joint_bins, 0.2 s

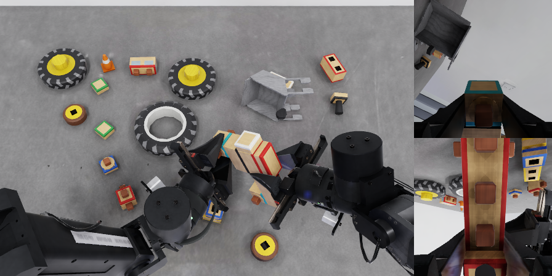R joints 26 67 36 -6 -24 160, 275 -92 152, 49 69 -53, -83 56 -4, 31. L joints -57 103 35 67 -28 -120, 314 -29 163, 88 -47 -3, 26 44 86, 31. Camera -3 2 716, 51 0 -86, 1 -100 1

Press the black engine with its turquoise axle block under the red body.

128 128 128 128 128 128 0 128 128 128 127 127 128 0
